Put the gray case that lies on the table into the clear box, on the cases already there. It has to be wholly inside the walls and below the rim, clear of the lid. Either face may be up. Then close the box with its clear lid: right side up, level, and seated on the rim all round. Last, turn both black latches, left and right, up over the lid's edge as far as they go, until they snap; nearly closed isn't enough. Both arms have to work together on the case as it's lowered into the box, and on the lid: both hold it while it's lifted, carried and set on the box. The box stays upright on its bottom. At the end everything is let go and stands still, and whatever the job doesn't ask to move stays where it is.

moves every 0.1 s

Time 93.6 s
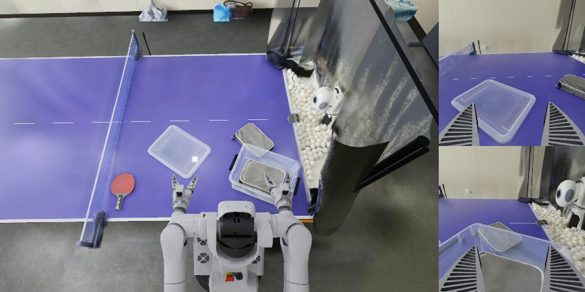C562 R579811376504538592600499496119e555759215 L446815376499540592600502501119e444756214

R505502514499501495493 L506501505499505499500
R509504528499503490493 L512502511497509498500
R509501538500503489500 L516501515497511498500
R506499529500502492500 L513498512498509498500
R507499529500502491493 L513499511498509498500
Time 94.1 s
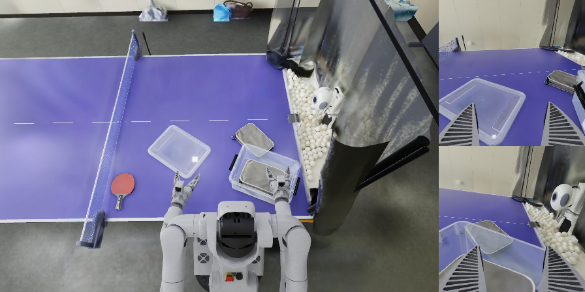C562 R584814387514540591598484492110e559777225 L450817380512545589599499487119e437764219

R510501534499502489493 L515500513497510498500
R511501539499503488500 L516500515497512498500
R507498529500502492500 L512498512499509498500
R507499529500502493493 L511500511498508498493
R510502533499503492493 L513502511495510498493e469520531
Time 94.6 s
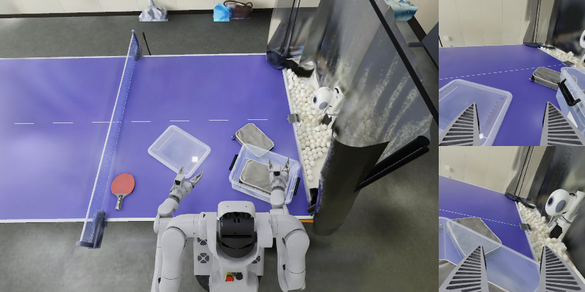C562 R588816401524540588594468489100e564794242 L457817385528548583595494471113e427774230

R512502538498503492500 L514501514495512498500e464521539
R509499527499502494500 L510500511497509499500
R508499527499502497493 L508499510496508499500
R510504531497503498493 L510500510493510498500
R510503535496503499500 L509499512493511498500
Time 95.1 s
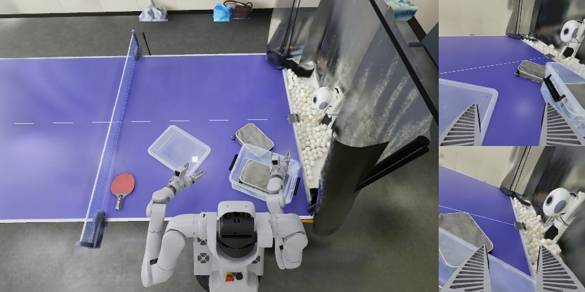C562 R593820415531543585591461486091e566804264 L463818389544555571589487456111e413782248

R510502536496503501495 L508498513492511499496
R511502537495503503495 L508497513491512499500e459495560
R510502531496503504500 L505496512493510499500e464487550
R509502531495503507495e485501554 L500498512491510501500
R509506533493504509495e459494561 L504499510488512500500
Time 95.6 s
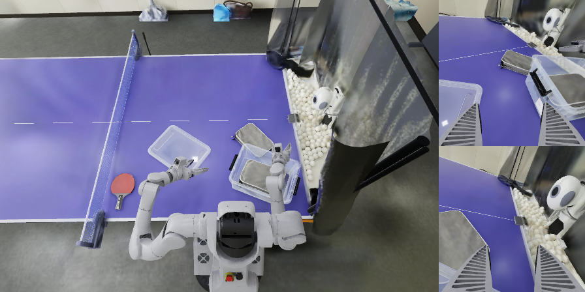C562 R599824430532553578593465485082e562808291 L468819393558564550578475442107e397778274

R505502526496503508500 L501495510492508500500
R501506529495503511495e460483555 L499493511492508500500e475463544
R507508533492504514495 L503497508487511500500e473448555
R497503527496502511500 L494495513493506502500
R498499527496503511500 L494490515493506502495
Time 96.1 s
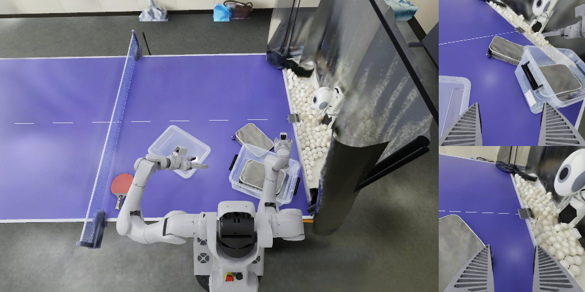C562 R603829442526567570597480483076e548799317 L470818395565571528568463436106e387762299

R506506528493504514500 L504494509487511499495e491444555
R504505534492505518491 L497488517487510501500e496438563
R502502533492505518491e497449568 L491481526490507503500
R497501530492505518491 L497479527490506503500
R495499528492505517500 L501479526490505503500e517465558
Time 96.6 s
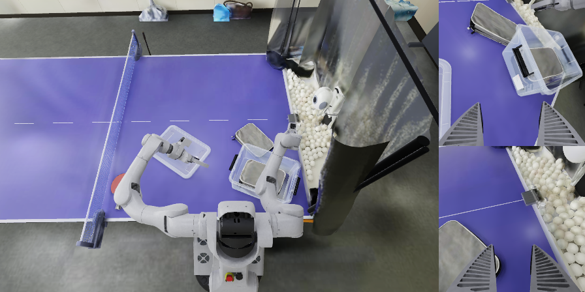C562 R607835452512581557597503475065e547781345 L472821395565576498559448438102e389744325

R496499520492506516492 L505479525491502504494
R493497516492506516494 L504481526492500505495
R489497510491507515492e515430538 L503482528493497508500
R489495505491508514495e520428533 L506484525492495509500
R482491502492507514492 L504486528495492512496e539442536
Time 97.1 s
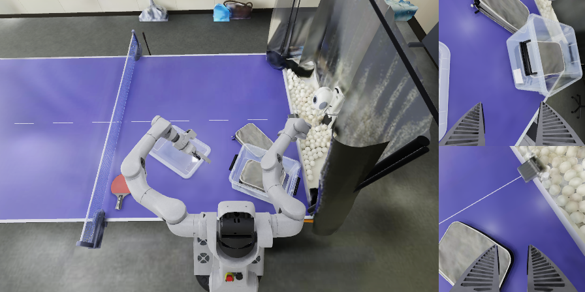C562 R604842453492592539586525457051e557749365 L474821400556581480567442454095e403722350

R483490496492508513494 L506488527496490514500
R485491487491509511491 L506492527498489516500
R484490485492508509495 L506497522498488516500
R483492484492510509490 L510505521499487515500
R483498480491512510493 L514513522500486516500e544479517
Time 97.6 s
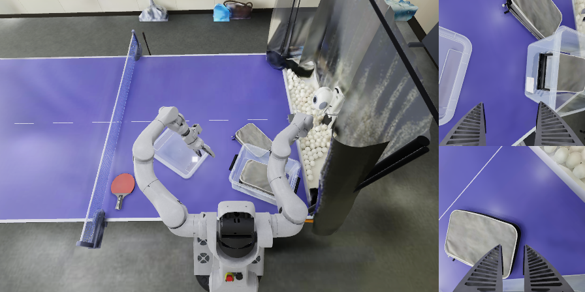C562 R595845441479595523572531437036e568727370 L478823407539590483587458474092e420707360

R488497487494511507488 L521516529504489512493e538483514
R493498493496509505492 L526514533507492507493e529490510
R493504491495509505500e515488499 L528515527507494504500
R496502496497506503500 L518511515504496502500
R501500502499505501494 L519511514505498500500
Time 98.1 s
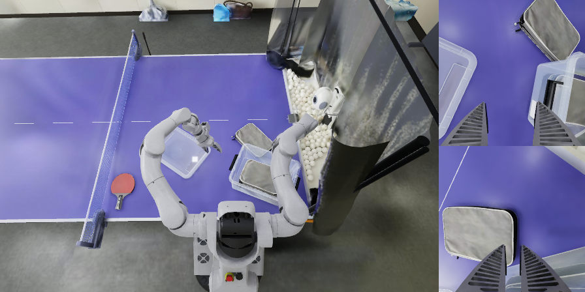C562 R590847436474595518559530425024e574720369 L489830419532595496593468483084e432704364

R498505500498506501494 L523515517507499498500
R498508498497506501500e512492498 L527519517508499497500
R500505500498504500500e514490498 L520514511505499498500
R505501505500504499495 L521514512506500497496
R503504504500505499495 L526516516508501496500
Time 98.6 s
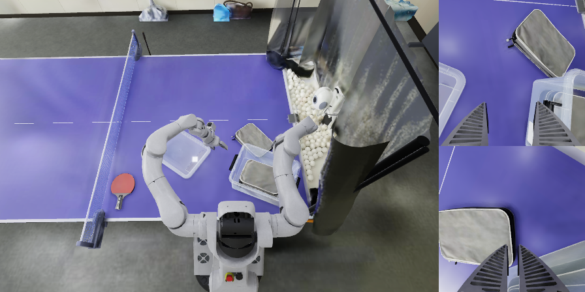C562 R589851435475595516554528420018e578718369 L498836427535593507592467480083e432707366

R500508502499506499500 L529519516509502495500e496522504
R500506502499504499500e511494498 L521514511506501496500e495518502
R500505503499503499495e514494497 L519517508505500495500
R506502508500504498495 L524517514508502494500
R503506507500505499500 L529519516510502494500
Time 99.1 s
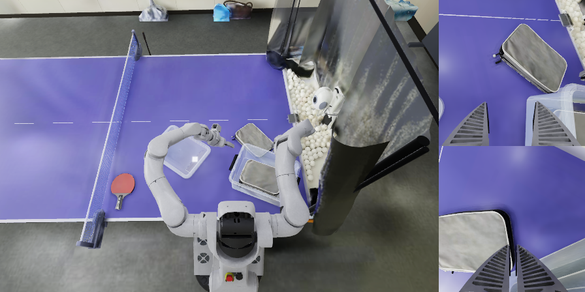C562 R589855435478596515547524415010e580718368 L511843437544587521588462472080e432716367

R501505504500504500500 L522514510507501496500
R501507502499503499500 L523514509506502495500
R500510501499504499500 L527515515508502494500
R500512501499504499500 L528518517509501494500
R500510500499503499500e505503499 L522514511507501496500e505524502
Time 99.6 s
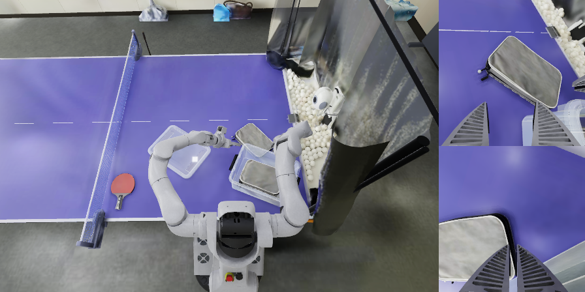C562 R588859436479597515542523412010e581719368 L524850444552580531584459464080e435726369

R499508501499503499490e506502499 L518512509505501496494e505523501
R504504503499503499490 L515514509505501497494
R503502503500503499500 L514512508505501497500
R501503503 L514508506504501497500
R499503502 L511506505503501498500
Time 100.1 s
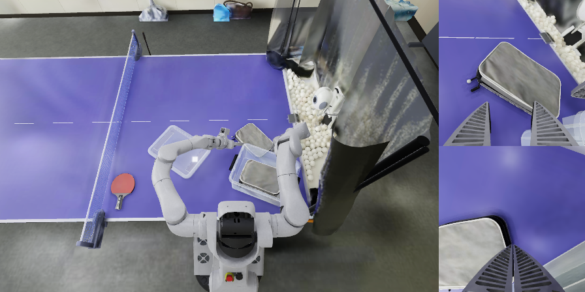C562 R589861436482597515539521411000e582720368 L530855448556574536581458459074e438734369

R499502502500502500500 L509505504502501498500
R500504500 L508504504502500498500
R500503500 L506503504
R499503500 L506503503502500499500
R500503500 L506502503
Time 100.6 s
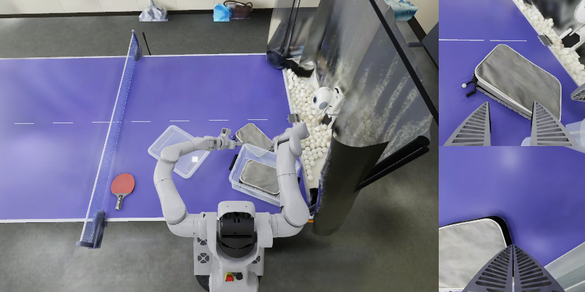C562 R589862436482597515538521410000e582720368 L533856450558572538581458458074e440736370

R499503500499501500500 L506503503502501499500
R499503500 L505502503
R500502500 L503501501
R501502500 L502500500
hold
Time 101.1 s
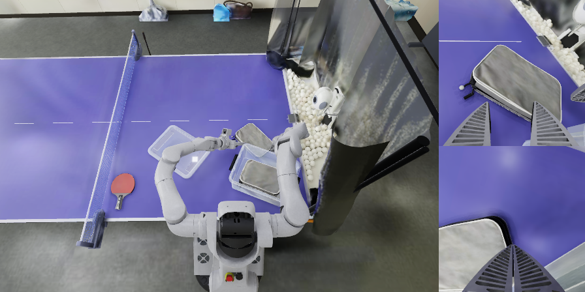C562 R589863436482597514538520410000e583721368 L534857451558571539580458457074e441738370

hold
hold
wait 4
R499511499
R499521498501499501500
R499523497
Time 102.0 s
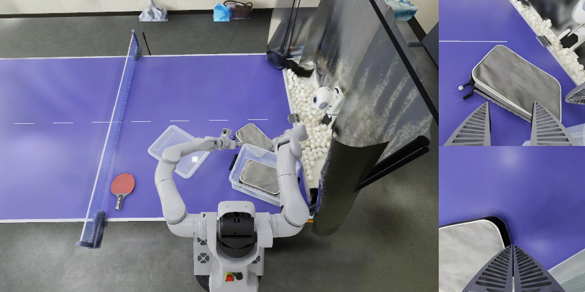C562 R588868437481597515538521410000e584725368 L534857451559571539580458457074e441738370

R501519496500499501500
R500513499
R497509502
R494505505
R493502506500499501500
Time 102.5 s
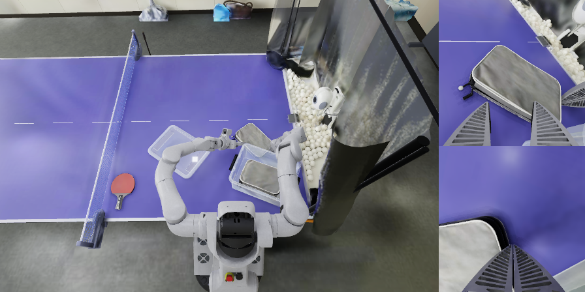C562 R587872437480597515538521410000e586730368 L534857451559571539580458457074e441738370

R485500508501498501500
R478500509501497500500
R470500513502496500500
R468500515502496500500
R478498507501497500500
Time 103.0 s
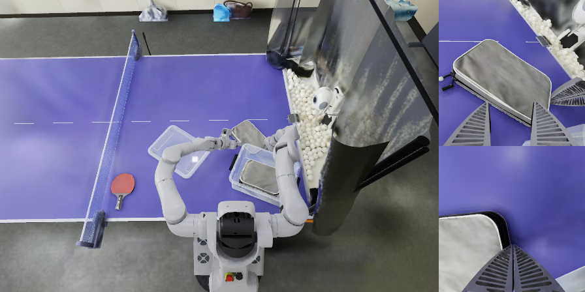C562 R577873443479596516542524412000e583733368 L534857451559571539580458457074e441738370

R490496498
R500481500502498499500 L500500499
R503466506504497498500 L500500499
R501473507504498499500e483475502 L500501499
R501485520508497496500e480488501
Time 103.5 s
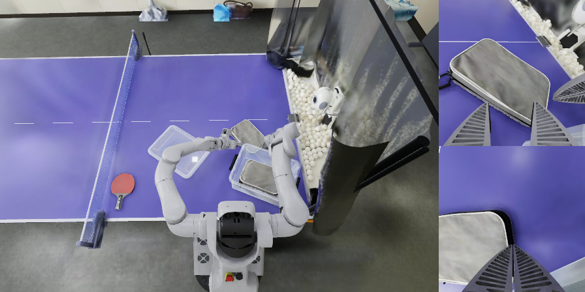C562 R575865445480596521545527415000e575724369 L534857451559571539580458457074e441738370

R502492532513495493500
R502495523509496494500
R503497522509496494500
R506498531513495492500
R504500520509496493500
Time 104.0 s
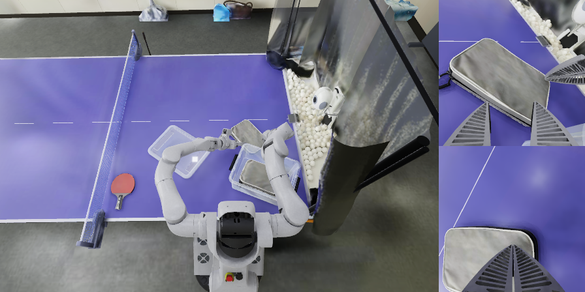C562 R577863459489592539553538425000e567724370 L534857450559571539580458457074e441738370

R503501519508496493500
R506499530512495492500e495506500
R503501520509496494500e501503500
R504498520509496495500
R507493527510496494500
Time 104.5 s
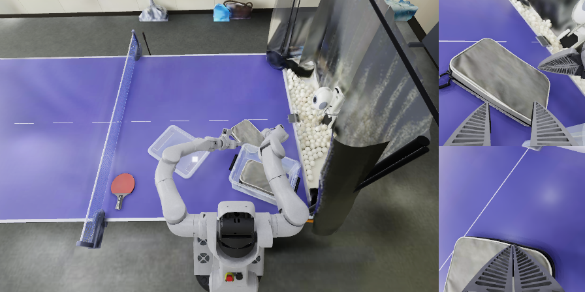C562 R579862471495585553562544435000e564727370 L534857450559571539580458457074e441738370

R504498523509496494500
R501501512505497496500
R502501509504498497500
R502499512505498497500e508503500
R501499512505498496500e510503501
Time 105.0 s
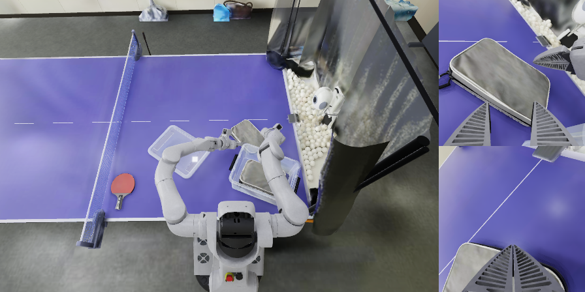C562 R579864477498580560567546441000e564731370 L534857450559571539580458457074e441738370

R505493515505498497500
R505491514505498498500
R502497508503499498500
R503500505502499498500
R501499506502498498500e508502500
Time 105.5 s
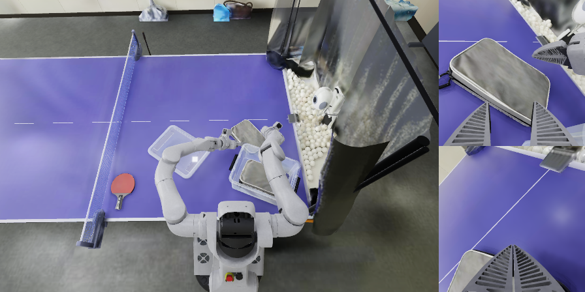C562 R580862482499576565570547446000e566733370 L534857450559571539580458457074e441738370

R501499506503498498500e510502500
R504495508503499498500
R504493507
R500496503
R500497501
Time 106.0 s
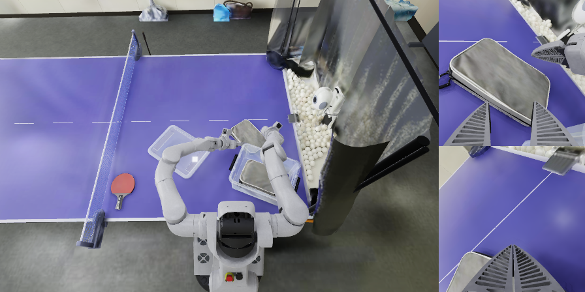C562 R581862483500575567571547447000e568734370 L534857450559571539580458457074e441738370

R500497501
R500497502
R499498502
hold
hold
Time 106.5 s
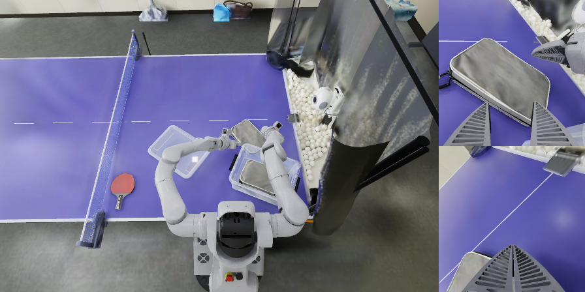C562 R581862484500574567571547448000e569734369 L534857450559571539580458457074e442739370

hold
R502512499500499500500 L503513499500501499500
R503525498500497499500 L506526499501502499500
R506532493499497499500 L507528497501503499500
R505529492499498499500 L508523497
R502521493 L508515500501501500500
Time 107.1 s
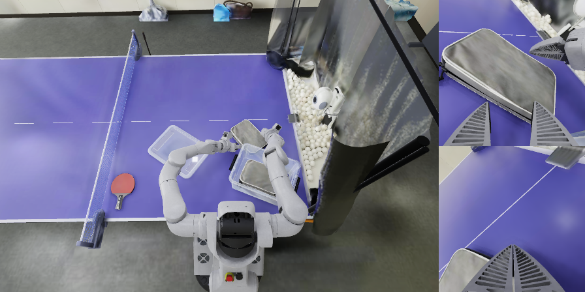C562 R581870484498574568574547452000e572742368 L536867450560570538578458454074e447746369

R499515492 L509510501
R496509492 L510504502
R492506492 L511501503
R489504494 L511498502
R490501498e502498500 L509497500499501499500
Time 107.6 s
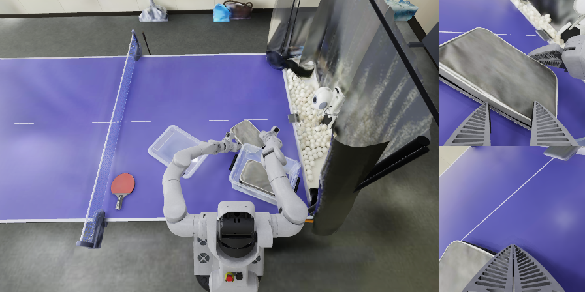C562 R579873481499574567575545451000e571743368 L540869452560570539578459453074e452748369

R490502498e504500500 L508496499499501498500
R490502498 L510493499e499503499
R491504496499500503500 L510494499501500497500e496504499
R490505494498500505500 L505496501501499497500
R491505490496503510500 L505496505503498496500
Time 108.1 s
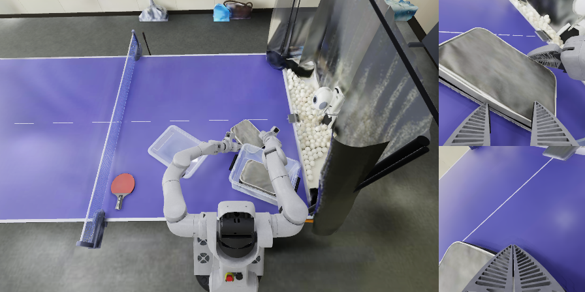C562 R579873481499574567573547450000e573743368 L541869452561569540578458453075e452750368

R491505488495505513500 L503495507504497495500
R491505488495506514500 L504496507505497495500
R490505489496505513500 L504497507505498496500
R490504490496504513500 L505497505505498497500
R489503491497503512500 L505497504504498498500
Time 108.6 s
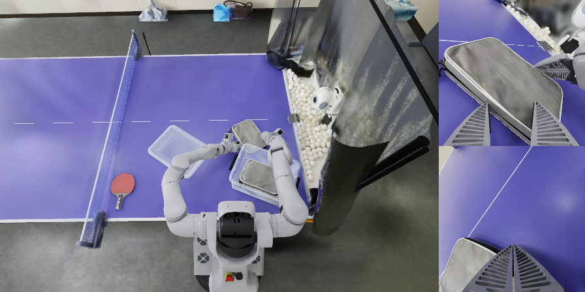C562 R579874477492577564560555441000e578741368 L540869456562563548578458454075e450753367

R489502491497503511500 L505497503503498498500
R488502491498504511500 L505496504504499497500
R489502493498503509500 L506496502503499498500
R489503494498501506500 L506496500
R488502496499500504500e496501501 L506496499
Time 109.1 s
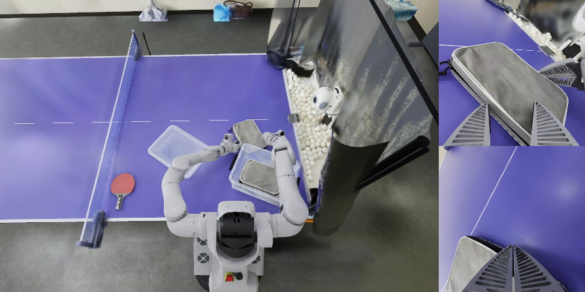C562 R579873475486577563550560437000e582741367 L540869458561560553579459455075e449756366

R489502497e494501501 L506496499
R488504496 L507496499
R489506495 L506497498
R490505495 L506497498
R490505495 L507496499
R490505495 L507496499
R490505495 L506496498
R490505495 L506496498
R490505495 L507496498
R490505495 L507496499
R490505495 L507496499
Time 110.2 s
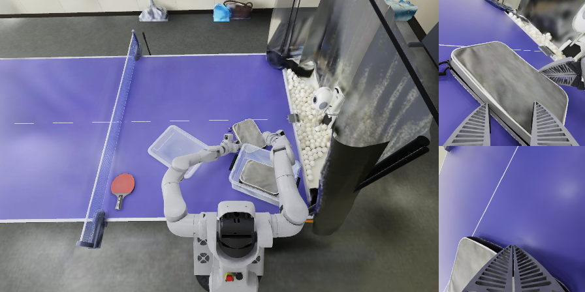C562 R579873476486576563549561438000e581741367 L540869458561560553579459455075e449756366

R490504493498501505500 L506497501501501498500
R490504491498502508500 L506497502503500498500
R491494488498505514500 L508487507505499497500
R493484488498508519500 L511477511507498496500
R497464495499508514500 L516458512506500496500
